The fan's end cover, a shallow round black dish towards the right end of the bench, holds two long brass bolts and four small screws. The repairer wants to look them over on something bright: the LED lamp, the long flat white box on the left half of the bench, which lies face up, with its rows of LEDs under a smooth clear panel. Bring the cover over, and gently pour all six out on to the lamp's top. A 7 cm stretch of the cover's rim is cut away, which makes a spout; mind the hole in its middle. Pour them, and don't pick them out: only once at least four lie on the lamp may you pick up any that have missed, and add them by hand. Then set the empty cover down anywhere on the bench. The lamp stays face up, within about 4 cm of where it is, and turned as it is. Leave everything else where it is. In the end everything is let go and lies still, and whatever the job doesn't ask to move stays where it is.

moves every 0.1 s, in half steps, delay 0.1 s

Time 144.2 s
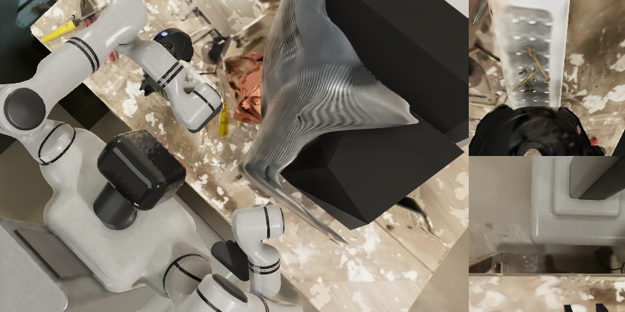C579 R507813270495600504425493566031e515759223 L444807363455577545430500429003e446725358

hold
hold
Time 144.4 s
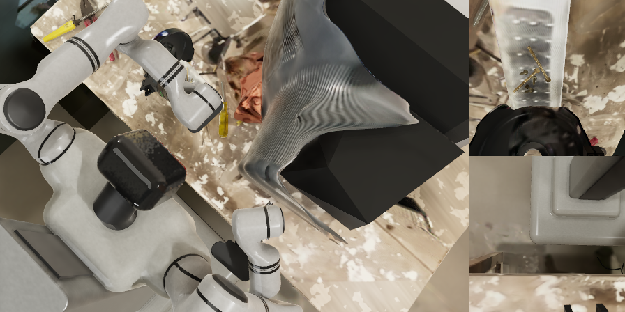C579 R507813270495600504425493566031e515759223 L445807363455577545430500429003e446724358

hold
L500496500497500497498
L500494500495500494498
L497486503488500487498
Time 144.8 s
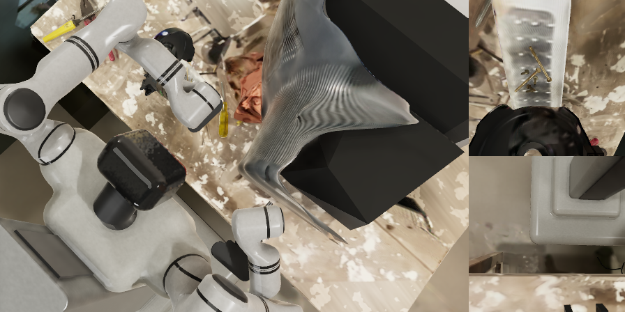C579 R507813270495600504425493566031e515759223 L445806363456578544429500429003e445723359

L497480503481500482498
L495474507478498479498
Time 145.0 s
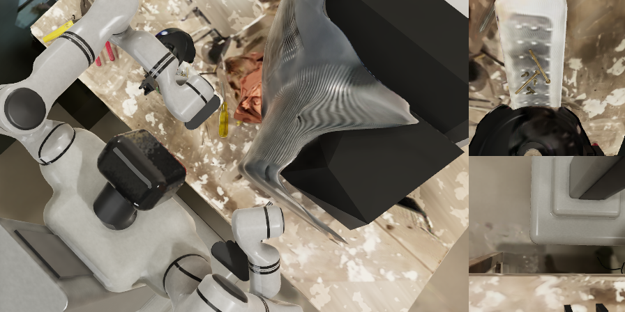C579 R507813270495600504425493566031e515759223 L445805363461583540429500430003e441721363

L497472505476498476498
L500480494473502476498
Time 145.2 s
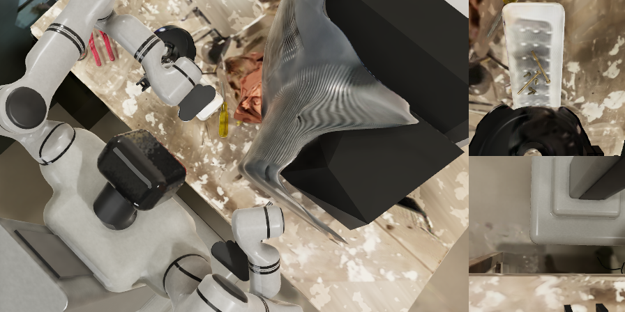C579 R507813270495600504425493566031e515759223 L446802363468589532429500430003e433717368

L504488480474504477498
L512500457473508479498
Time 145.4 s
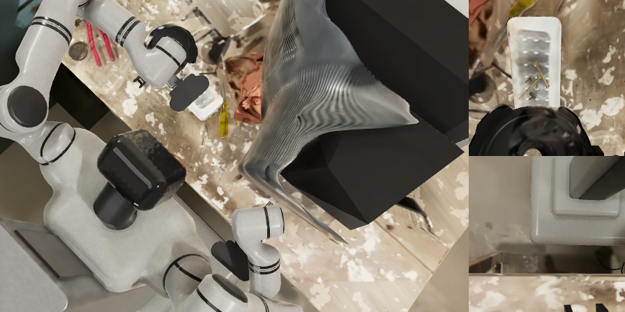C579 R507813270495600504425493566031e515759223 L446801361477594523428499431003e424713372

L520510444471510480498
L523516436471512480498
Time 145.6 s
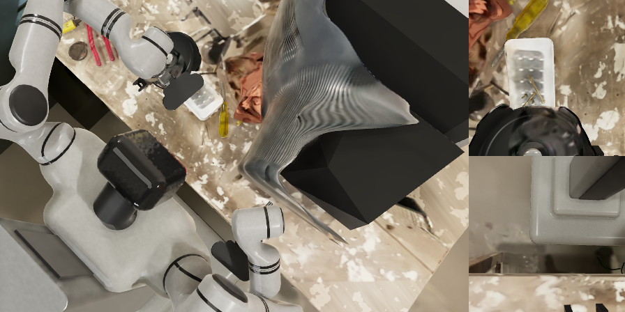C579 R507813270495600504425493566031e515759223 L448801356485598514425498434003e418712373

L523516433473512482498
L514512453482508489498
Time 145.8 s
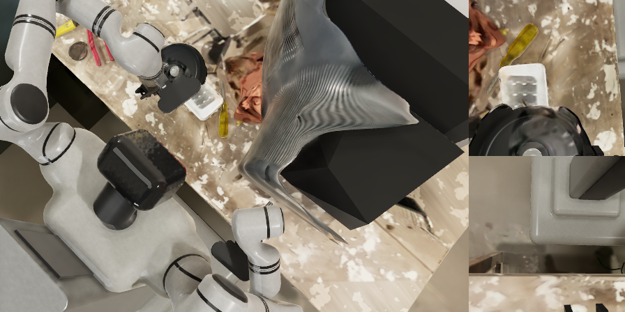C579 R507813270495600504425493566031e515759223 L451803350493600505422497438003e413713373

L517512453482508486498
L523514439477514483498
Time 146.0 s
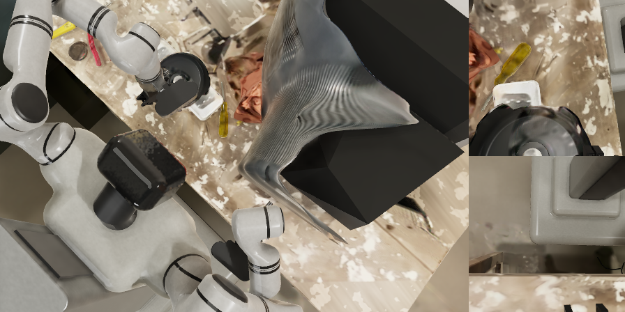C579 R507813270495600504425493566031e515759223 L453804345497600499420497440003e411715373

L515512454482508489498
L518512451481508488498
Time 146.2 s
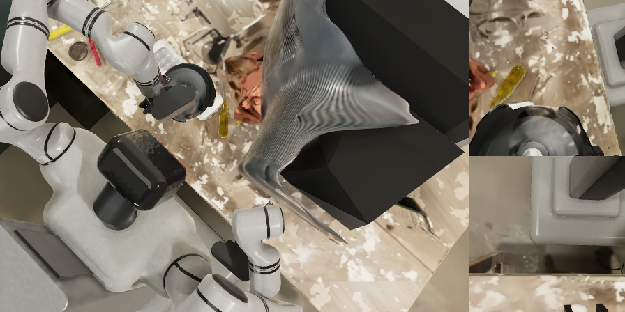C579 R507813270495600504425493566031e515759223 L455805340502600491417497444003e407717372

L525516438477512483498
L517512450481508488498
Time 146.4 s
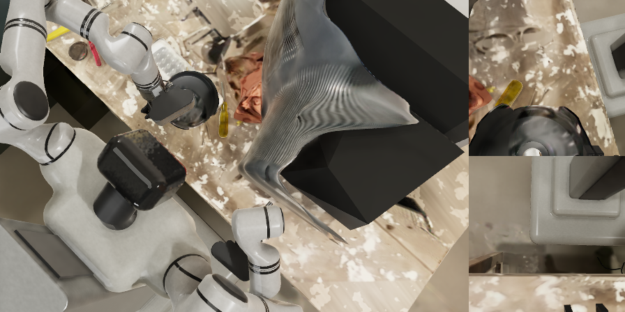C579 R507813270495600504425493566031e515759223 L457807335507599484415498448003e405719372

L520514450481508490498
L526520442479510489498
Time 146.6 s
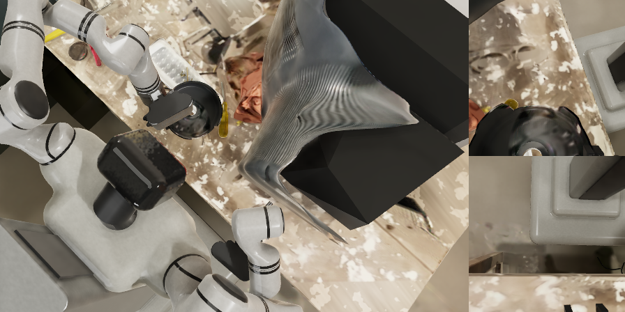C579 R507813270495600504425493566031e515759223 L459808330510597478413498451003e403722371

L524520440481510490498
L524522440482510492498
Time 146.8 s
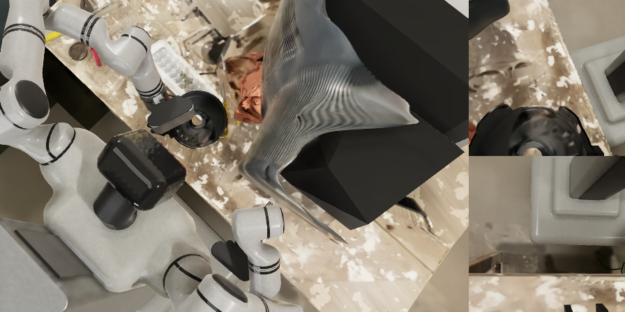C579 R507813270495600504425493566031e515759223 L462810324513595471411498455003e403725369

L529526436479512492498
L529528431478512490498
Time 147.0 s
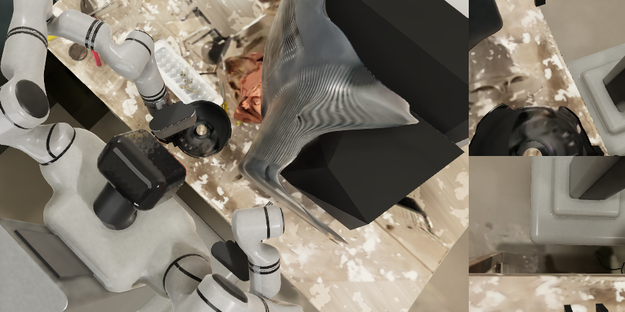C579 R507813270495600504425493566031e515759223 L464813319514592465409498459003e404728368

L519516456488506495498
L519518456488508495498
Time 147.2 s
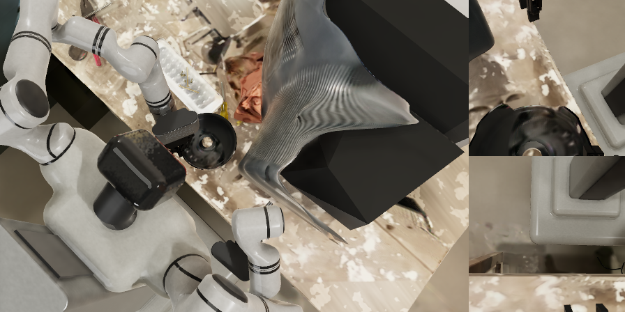C579 R507813270495600504425493566031e515759223 L466816313515590458407498462003e405732366

L526528448483512493498
L526526442482510495498
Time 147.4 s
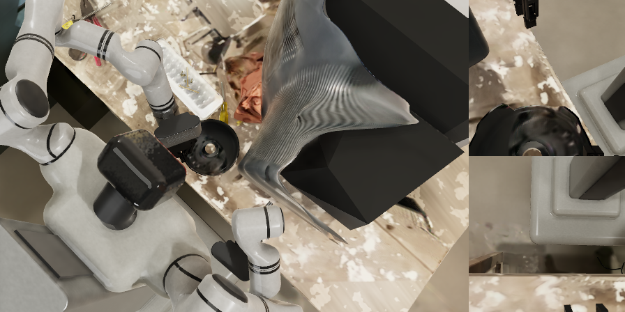C579 R507813270495600504425493566031e515759223 L468818310515588454406498466003e407735365

L521526449485508495498
L521532454488508495498
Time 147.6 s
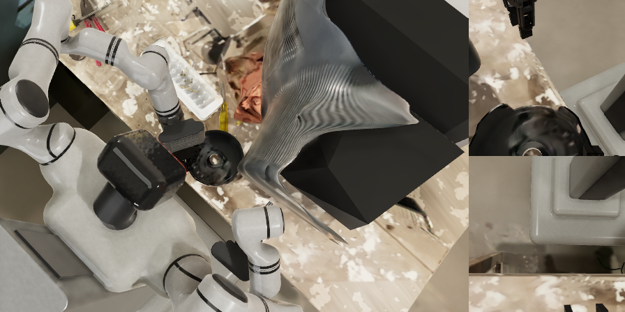C579 R507813270495600504425493566031e515759223 L471821305515585449405498469003e409739362

L513534470492504497498
L508530482
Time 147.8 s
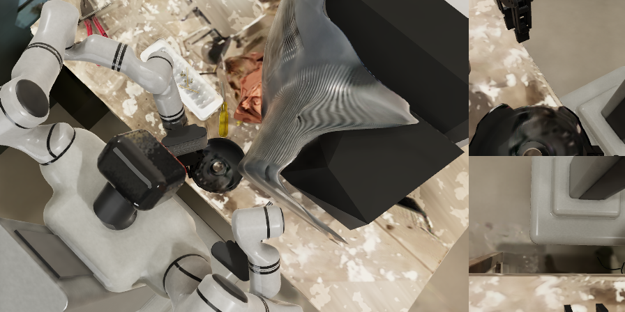C579 R507813270495600504425493566031e515759223 L472825302514583446404498472003e411741360

L502516490497500500520
L502502493497500500520
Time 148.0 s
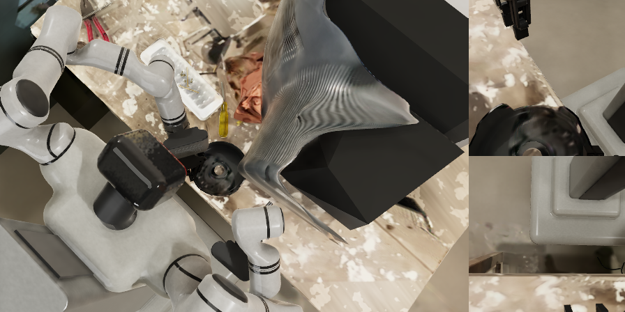C579 R507813270495600504425493566031e515759223 L473828301515582445404498472005e411743359

L502498496500500500515
hold
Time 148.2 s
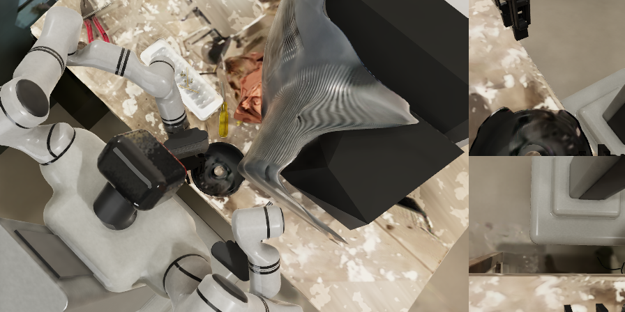C579 R507813270495600504425493566031e515759223 L473828300515582445404498472020e411743358

hold
hold
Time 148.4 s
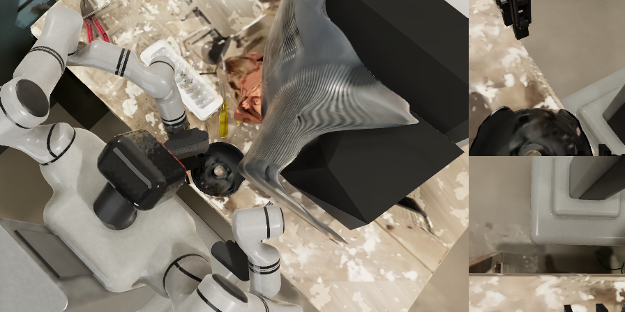C579 R507813270495600504425493566031e515759223 L473828300514582445404498472021e411743358

hold
L498482504499500499507
L498464513499500499507
